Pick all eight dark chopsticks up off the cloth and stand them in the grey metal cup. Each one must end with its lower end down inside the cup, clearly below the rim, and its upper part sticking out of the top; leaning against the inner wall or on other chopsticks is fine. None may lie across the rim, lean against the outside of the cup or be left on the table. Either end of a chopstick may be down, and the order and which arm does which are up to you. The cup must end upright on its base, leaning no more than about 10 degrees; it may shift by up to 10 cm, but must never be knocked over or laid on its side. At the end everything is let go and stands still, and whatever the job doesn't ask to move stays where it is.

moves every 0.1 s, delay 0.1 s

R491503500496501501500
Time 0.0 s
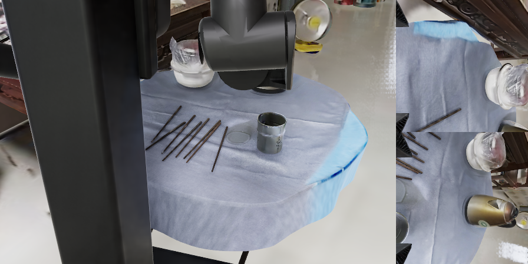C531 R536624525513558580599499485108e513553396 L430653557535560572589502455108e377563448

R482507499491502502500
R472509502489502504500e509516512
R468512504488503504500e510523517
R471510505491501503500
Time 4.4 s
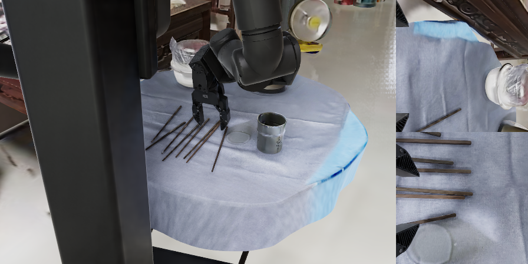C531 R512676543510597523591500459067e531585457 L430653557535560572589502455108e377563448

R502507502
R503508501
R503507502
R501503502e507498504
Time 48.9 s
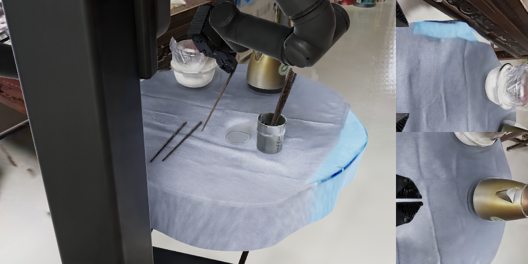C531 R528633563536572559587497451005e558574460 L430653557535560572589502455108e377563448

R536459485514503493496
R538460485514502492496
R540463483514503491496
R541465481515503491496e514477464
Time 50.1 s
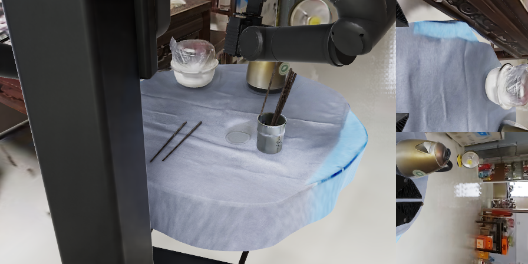C531 R561602548556525579582499443005e570558433 L430653557535560572589502455108e377563448

R508498493503502499496
R507497495503501498496
R506497496503501498496
R507498496503501498496
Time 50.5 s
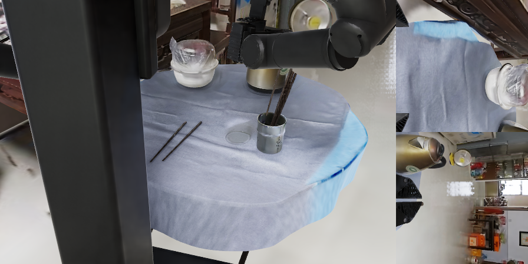C531 R564601546557520579581500441005e569558430 L430653557535560572589502455108e377563448

R505498497503500499496
R503499498
hold
R501498500
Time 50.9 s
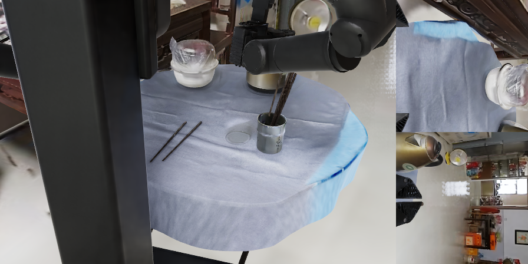C531 R565601545558517580581500441005e568558429 L430653557535560572589502455108e377563448

R501498501
R501498501
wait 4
R500512499
R499525498
R497535496
R496533496
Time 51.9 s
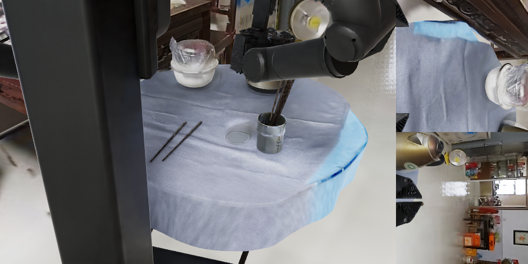C531 R565606544558516580581500441005e566560429 L430653557535560572589502455108e377563448

R497529496
R498517498
R498514498
R497513498
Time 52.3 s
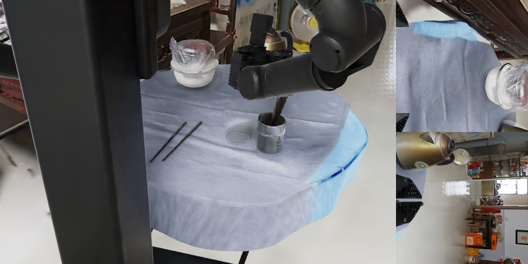C531 R565615543558517580581500441005e561565429 L430653557535560572589502455108e377563448

R497515497
R498512499
R498510499e490506498
R498509499e490506498
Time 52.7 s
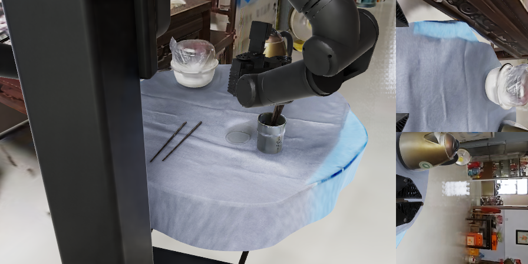C531 R564620543558517580581500442005e558567429 L430653557535560572589502455108e377563448

R500510498
R500509498
R499508498
R498505499
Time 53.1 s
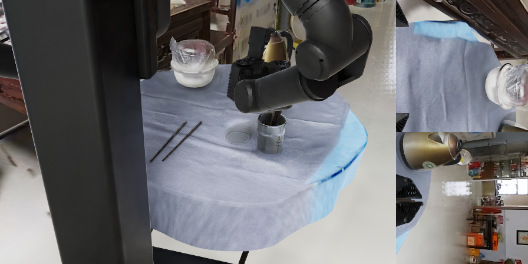C531 R564623542558517580581500441005e555569429 L430653557535560572589502455108e377563448

R498502500
hold
hold
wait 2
R499501500500500500540
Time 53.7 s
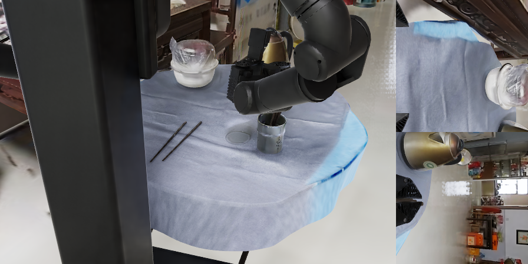C531 R564624542558517580581500441005e555569429 L430653557535560572589502455108e377563448

R499501499500500500540
R492500493497500501540
R485500487494499503531
R474504486490498506519
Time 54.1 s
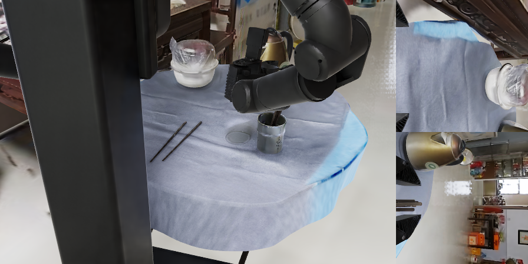C531 R563624541558518579581500441042e555569429 L430653557535560572589502455108e377563448

R468509488487498508510
R474506493491498506500
R476508496492498505500
R472515497490498506500
